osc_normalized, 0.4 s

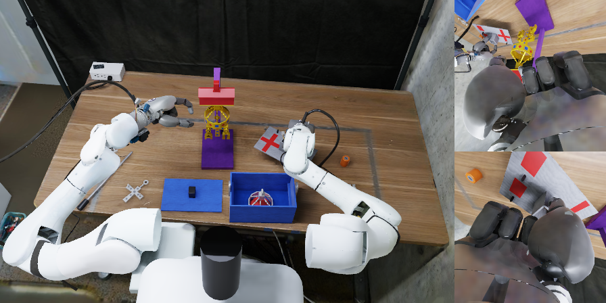R 568 -166 128, 12 23 -97, -88 47 0, 37, tips 9 -137 239, 13 -188 243, 17 -136 140, 37 -141 133, 51 -143 120. L 477 169 333, 15 -66 -74, 98 20 2, 36, tips -38 141 238, -37 186 239, -8 145 143, 13 145 141, 30 153 122. Camera -339 -14 1292, 59 5 -81, 9 -100 1

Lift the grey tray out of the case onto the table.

[0.103, -0.040, -0.150, -0.002, 0.006, -0.216, 1.00, 0.000, 0.000, 0.000, 0.000, 0.000, 0.000, 0.000, 0.000, 0.000, 0.000, 0.000, 0.000, 0.000, 0.000, 0.000, 0.143, -0.060, 0.255, -0.058, -0.008, -0.033, 0.28, 0.000, 0.000, 0.000, 0.000, 0.000, 0.000, 0.000, 0.000, 0.000, 0.000, 0.000, 0.000, 0.000, 0.000, 0.000]
